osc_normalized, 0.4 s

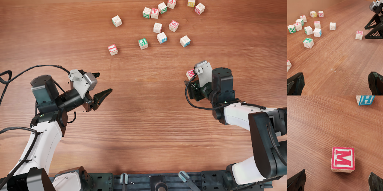R 367 -159 47, 69 31 -66, 41 -91 0, 71. L 312 166 175, 56 -77 -32, -81 -59 2, 67. Camera 30 19 905, 31 2 -95, -2 -100 -3

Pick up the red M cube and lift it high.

[0.044, 0.023, -0.071, 0.003, 0.003, 0.004, -0.57, 0.000, 0.000, 0.000, 0.000, 0.000, 0.000, -0.45]
